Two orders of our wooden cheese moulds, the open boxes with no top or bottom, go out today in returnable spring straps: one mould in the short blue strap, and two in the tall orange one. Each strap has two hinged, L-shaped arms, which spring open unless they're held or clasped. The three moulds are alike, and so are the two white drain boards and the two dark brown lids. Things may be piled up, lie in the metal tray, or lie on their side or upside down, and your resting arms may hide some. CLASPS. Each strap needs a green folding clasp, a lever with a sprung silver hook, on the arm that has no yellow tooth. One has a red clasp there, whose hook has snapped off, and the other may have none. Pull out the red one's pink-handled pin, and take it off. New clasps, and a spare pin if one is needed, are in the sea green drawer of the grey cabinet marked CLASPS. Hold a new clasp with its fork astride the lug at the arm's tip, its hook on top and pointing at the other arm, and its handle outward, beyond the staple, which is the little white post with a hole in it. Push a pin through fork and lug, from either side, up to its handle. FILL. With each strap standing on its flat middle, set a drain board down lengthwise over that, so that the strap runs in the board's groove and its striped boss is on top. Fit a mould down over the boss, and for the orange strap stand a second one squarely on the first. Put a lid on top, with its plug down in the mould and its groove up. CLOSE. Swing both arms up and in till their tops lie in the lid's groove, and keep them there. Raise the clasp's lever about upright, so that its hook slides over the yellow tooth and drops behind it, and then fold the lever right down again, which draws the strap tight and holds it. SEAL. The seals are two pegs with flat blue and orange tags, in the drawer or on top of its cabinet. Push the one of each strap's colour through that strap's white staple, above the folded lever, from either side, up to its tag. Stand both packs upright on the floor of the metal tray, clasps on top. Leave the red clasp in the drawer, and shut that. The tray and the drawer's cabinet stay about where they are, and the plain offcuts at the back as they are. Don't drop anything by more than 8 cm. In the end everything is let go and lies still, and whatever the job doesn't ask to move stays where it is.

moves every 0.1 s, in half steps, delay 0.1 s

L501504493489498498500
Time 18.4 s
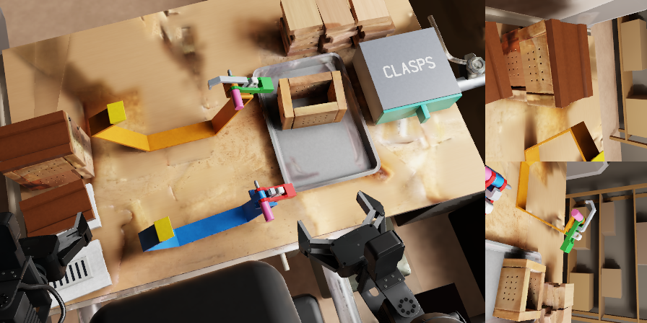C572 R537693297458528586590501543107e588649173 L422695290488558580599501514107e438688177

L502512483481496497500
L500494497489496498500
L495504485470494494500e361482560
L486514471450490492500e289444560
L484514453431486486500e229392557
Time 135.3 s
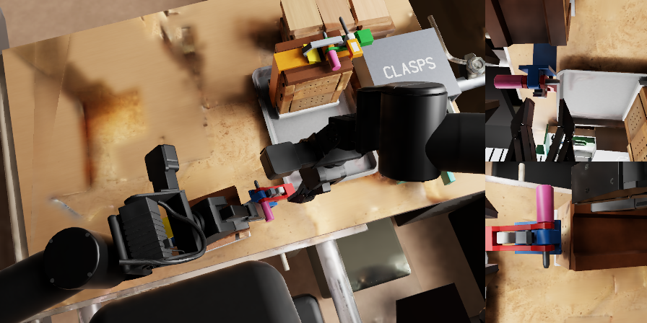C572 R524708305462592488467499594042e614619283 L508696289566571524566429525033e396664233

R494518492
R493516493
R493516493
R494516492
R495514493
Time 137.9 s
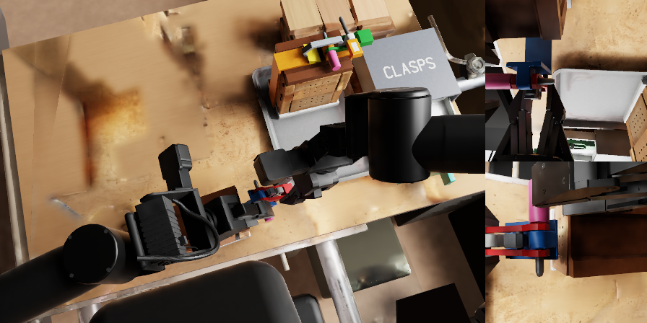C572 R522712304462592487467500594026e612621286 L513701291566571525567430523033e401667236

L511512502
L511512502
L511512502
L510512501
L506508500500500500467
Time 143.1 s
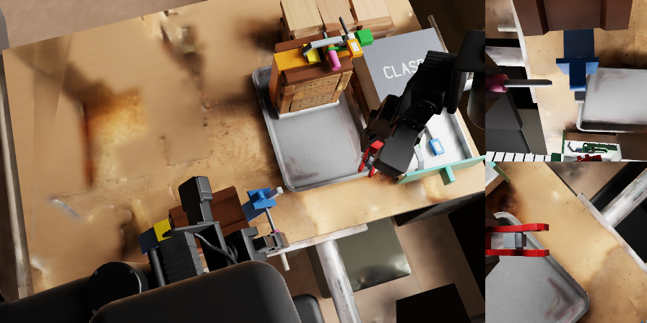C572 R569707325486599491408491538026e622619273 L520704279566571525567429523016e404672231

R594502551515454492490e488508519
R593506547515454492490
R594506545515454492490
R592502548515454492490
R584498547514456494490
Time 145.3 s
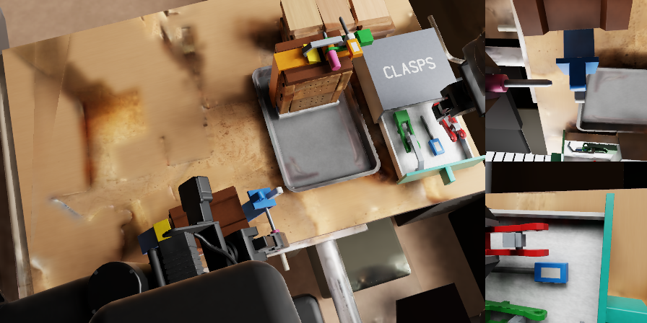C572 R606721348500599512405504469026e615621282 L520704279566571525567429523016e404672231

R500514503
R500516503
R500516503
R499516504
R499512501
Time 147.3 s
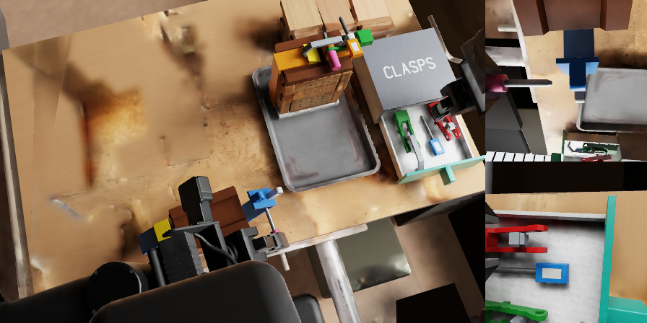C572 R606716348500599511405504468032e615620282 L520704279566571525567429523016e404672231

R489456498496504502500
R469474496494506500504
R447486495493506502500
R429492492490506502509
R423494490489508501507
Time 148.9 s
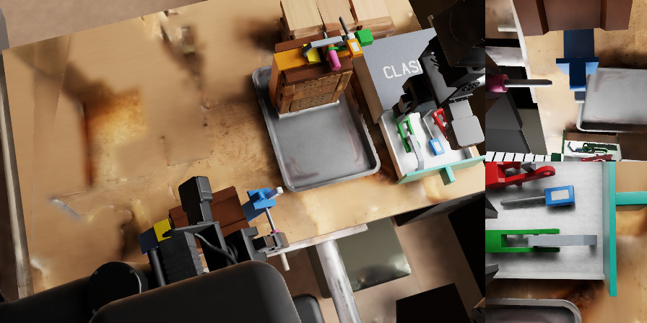C572 R587719345500600500403500477042e608622289 L520704279566571525567429523016e404672231

R499528499
R501524499
R500522500
R500518497
R500516497
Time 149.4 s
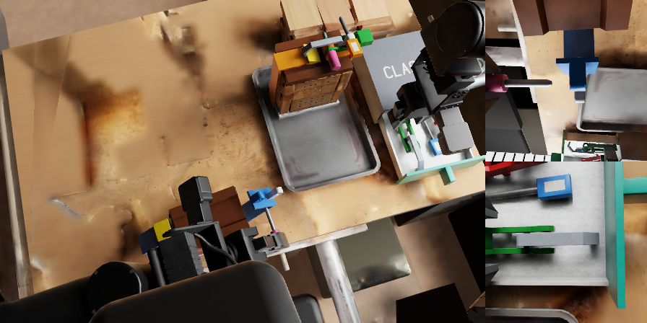C572 R587724345500600500403500477042e607624290 L520704279566571525567429523016e404672231

R500516500
R500516500
R500514500
R501510499500500500460
R501504499500500500460
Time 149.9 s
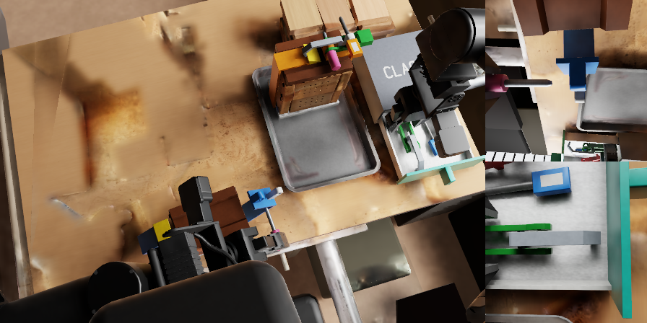C572 R587727345500600500403500477030e606625291 L520704279566571525567429523016e404672231

R499500499500500500470
R499500499500500500475
R499500499499500501475
R500500500499500501475
hold
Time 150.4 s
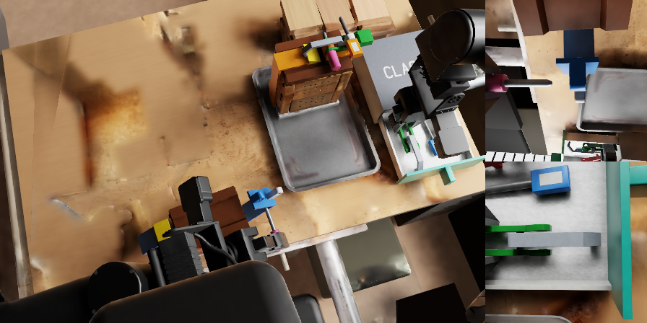C572 R587728345499600500403499477026e605625291 L520704279566571525567429523016e404672231

hold
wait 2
R500490500491500498490
R500480500484500497490
R496466502473500494490
R500460497461500489490
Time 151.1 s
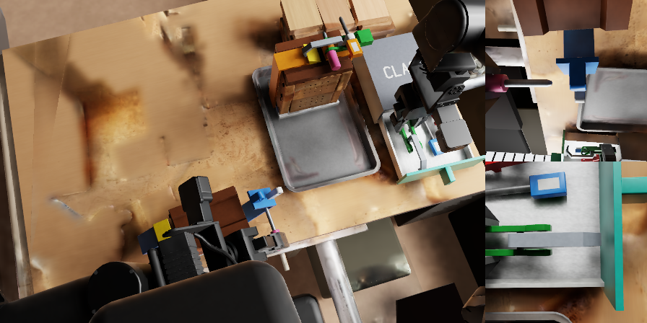C572 R588723342503598482403499477026e599624296 L520704279566571525567429523016e404672231

R501456493476500491490
R501458484491500495490
R510450480504502501490
R502442483512500505490e576450461
R494444483510506507490e565452461
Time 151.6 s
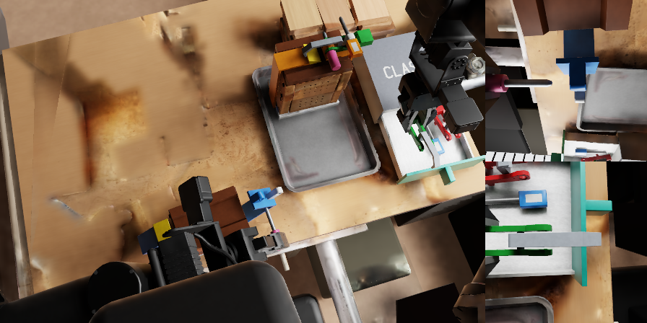C572 R587712338505598479403500477026e596620298 L520704279566571525567429523016e404672231

R485452481507510504490
R459466471497524506490
R437474459490536508490
R428484454485544508490
R424488450483548509490
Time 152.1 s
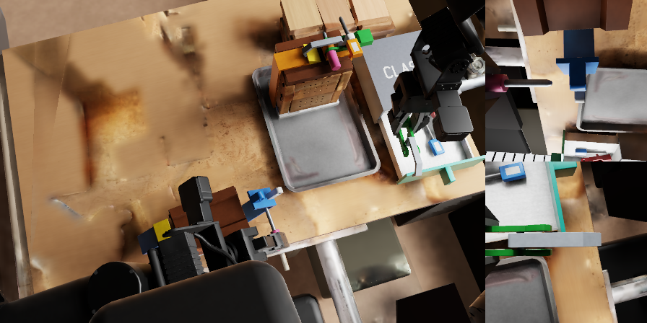C572 R573704330492596474400494508026e607615290 L520704279566571525567429523016e404672231

R424494453481550509490
R423496454482550511490
R426500457482550511490
R424498455482550511490
R424498458482550511490
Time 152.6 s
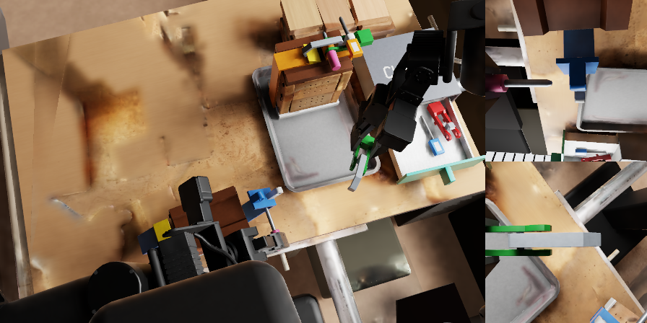C572 R553704319469590468416491554026e614615283 L520704279566571525567429523016e404672231

R420498457482550511490
R422498458482552511490e527520465
R423496457482550511490e524522468
R427498458482548511490
R429500460482544511490
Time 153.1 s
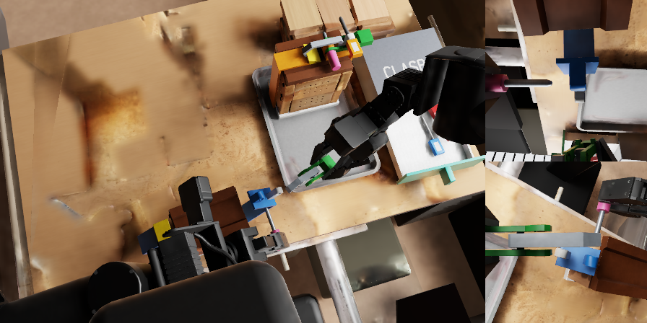C572 R535704311449582473447496585026e619618277 L520704279566571525567429523016e404672231

R448498469488532508490
R462498476492524506490
R474504487497512503490
R483514490
R491510495
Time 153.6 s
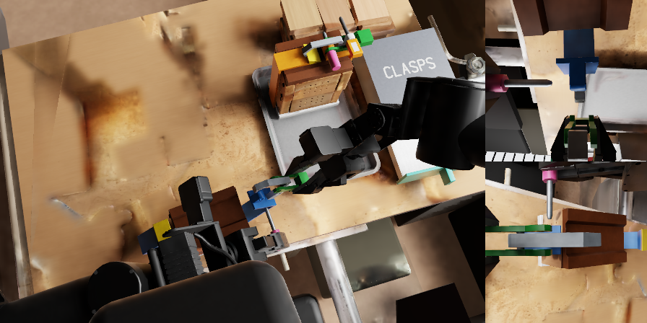C572 R526705306442578478464499593026e620619276 L520704279566571525567429523016e404672231

R497504497
hold
hold
R494504497 L500498500499500499490
R491510498 L500496500496498499490
R491512495499502499490 L499496501496498499490
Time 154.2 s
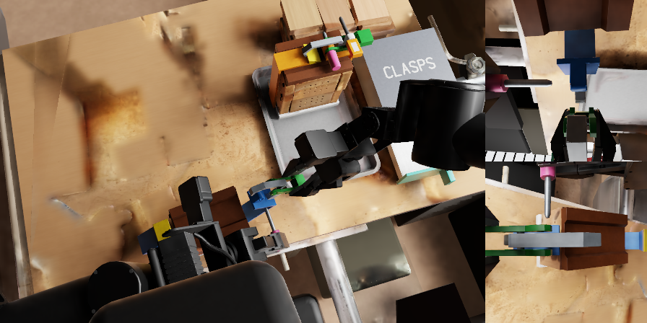C572 R525707305442578478463499593026e619619277 L519704279566571524567430524016e404672231

R493512496
R491510495
R491510495
R494508497
R497504497
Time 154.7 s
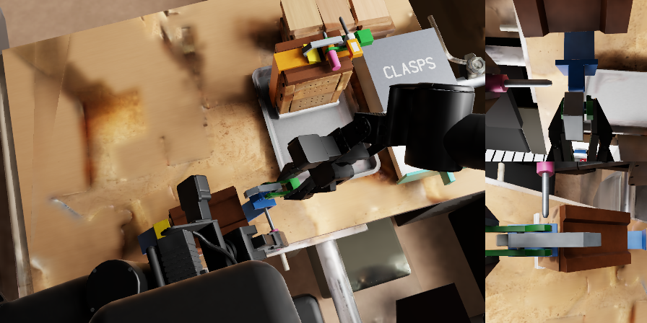C572 R523709304442578478464500593026e617619280 L519704279566571524566430525016e404672231

hold
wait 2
R496506499 L499498501
R493512496 L497498503
R493514496 L497500506
R494508497 L496500504
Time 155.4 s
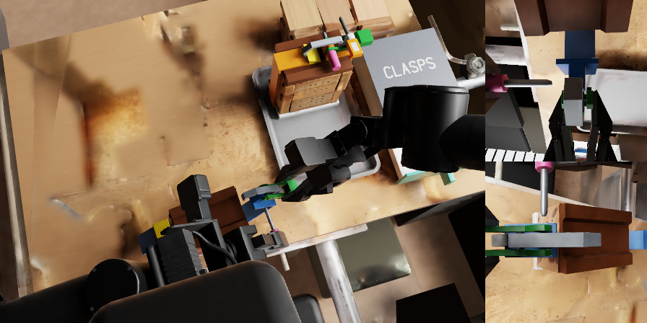C572 R522711304442578478464500593026e616620281 L519704279567571523566430525016e404672231

R496508499 L497500503
R494510497
R493510496
R493508496
R497506500
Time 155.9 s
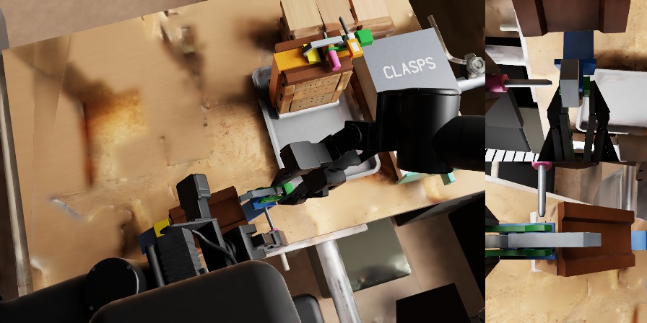C572 R520713303442578478464500593026e615620283 L519704280566571523566430525016e404672231

hold
hold
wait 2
L499502504500498500490
L498502509500496500490
L496502513
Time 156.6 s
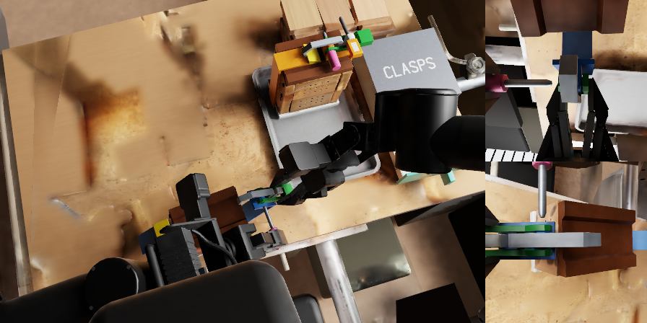C572 R520714303442578478464500593026e614620283 L519704280566571524566430526016e404672232

L495502514
L495500517
L495500517
L493500523
L490500526
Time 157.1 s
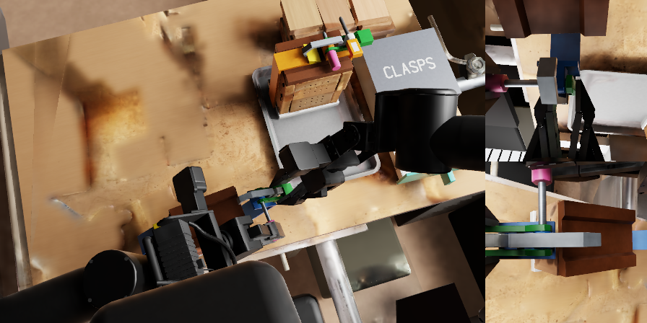C572 R520714303442578478464500593026e614620283 L518704284566571524566430527016e403671233

L490500529
L491500524
L492500520
L496500513
L496502510
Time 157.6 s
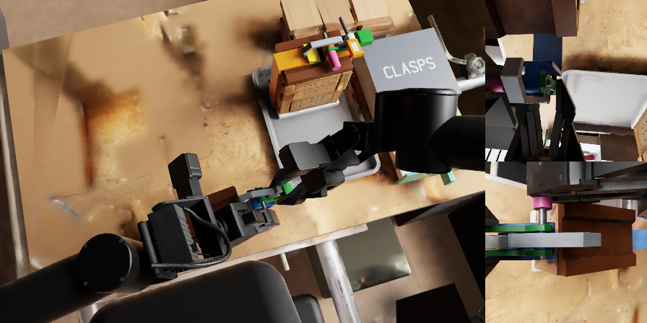C572 R520714303442578478464500593026e614620283 L516704289566571525566430527016e403669235

L495500512
L495500514
L494500516
L496500513
L499500507
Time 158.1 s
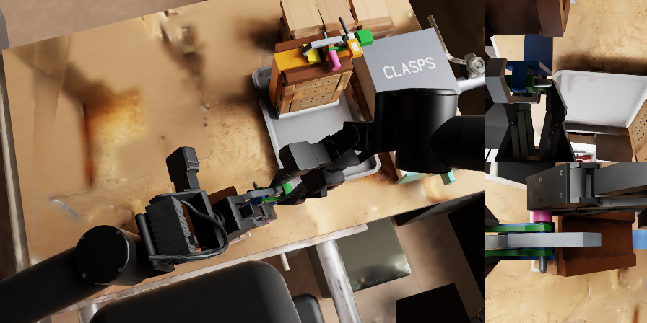C572 R520714303442578478464500593026e614620283 L515704292566571525566430527016e403669236

hold
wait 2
R499500499500502500519
R499500499500502500519
R499498499500500500516
R501500501500500500505
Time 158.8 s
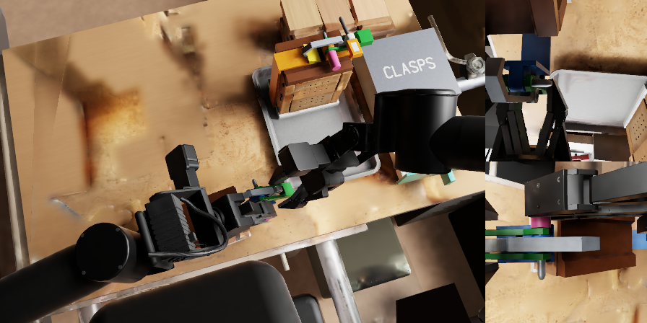C572 R520714303442578478465500594042e615620283 L514704292566571525566430527016e403668236

hold
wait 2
R509488505
R519474509
R510476507498500509500 L483498492
R497486503494500519500 L465496488
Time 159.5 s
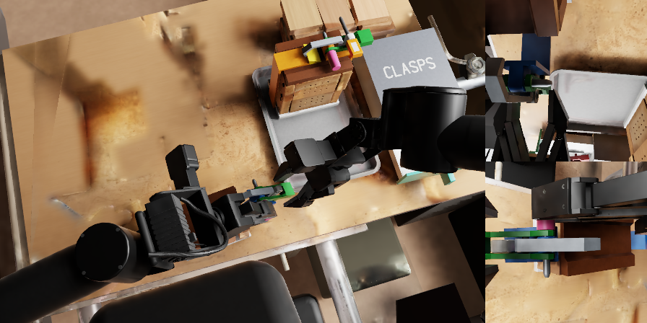C572 R522710304440577477464500593043e616621281 L514704292566571524566430526016e401668235

R494492497490502529500 L455496487
R494492495486502536500 L457498488
R495496493483500539500 L457500485
R493500493482498541500 L457502482
R492504490482498538500 L473504489
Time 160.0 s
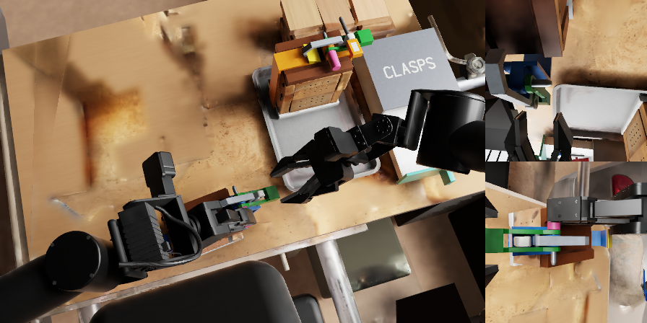C572 R519705304418549470465498594043e615626281 L503703288566571525566429526016e395664230

R492506490483498533500 L490504496
R494508492488498525500 L499502499
R494508492492498517500e483540504 L499502499
R497504494495500509500e494526497 L499504499
R497504497 L499504499
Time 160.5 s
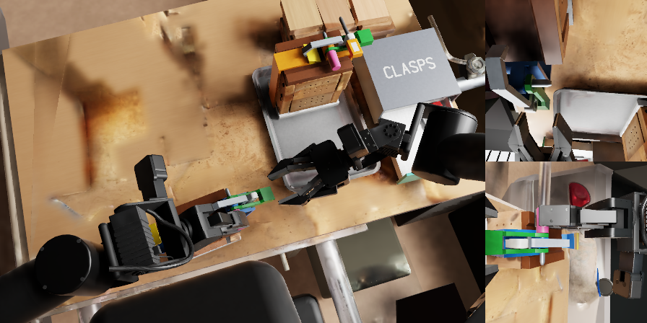C572 R518706302410528466464499593043e610635285 L502703288566571525566429526016e393663228

L499502499
hold
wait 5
R489508498496500507500
R483516495493500510500
R483524490492498509500
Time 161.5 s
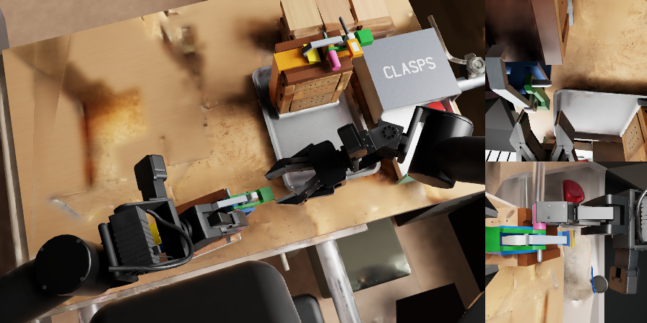C572 R515708302409522465465500594043e607638286 L502703288566571525566429526016e393663228

R490518493495500506500
R488512492
R487506494499500501500
R487504494
R487506494499500501500
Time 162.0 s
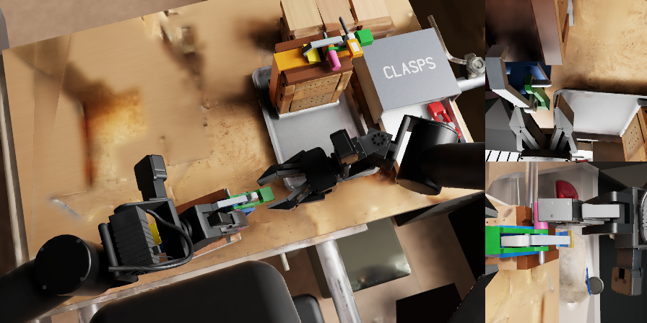C572 R512710301408519465465501594043e604642287 L502703288566571525566429526016e393663228

R487506494
R491504495
R497502497499500501460
R499502499499500501460
R500502497500498500469
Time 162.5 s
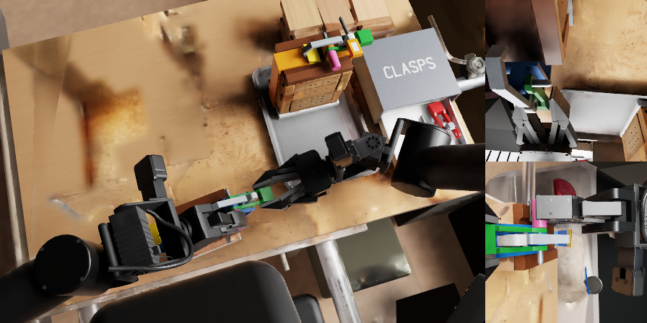C572 R510710300408518465465501594026e602643288 L502703288566571525566429526016e393663228

R500500500500500500475
R500500500500500500475
R500500500500500500475
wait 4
L500502500500500500514
L500502500500500500513
L500500500500500500510
L500492503
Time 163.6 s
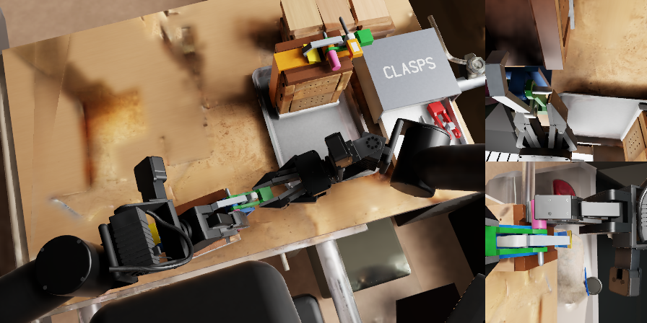C572 R510710300408518465465501594026e602644288 L502704287566571524566430527027e393663228

L502492504
L502494504
L501496501
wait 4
L488486495
L476474491
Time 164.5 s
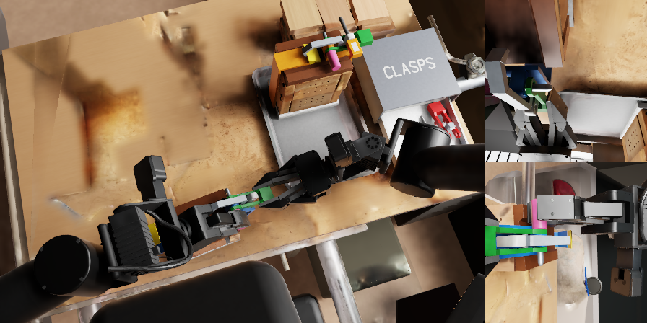C572 R510711300408518465465501594026e602644288 L501702287566571524566429527027e391661226

L465470488506504503500
L465472485512508505500
L465476476522516506500
L463480472527524509500
L452486464532528510500
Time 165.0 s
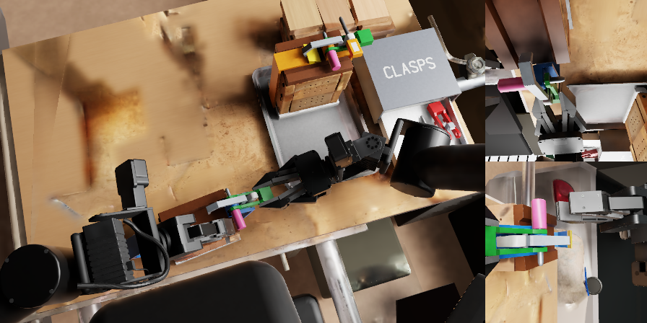C572 R510711300408518465465501594026e602644288 L494696281567570526570429508027e384654220

L443488465536530511500
L429506460536530514496
L422516458537530512500
L413528453536530511494
L410534451535530512500
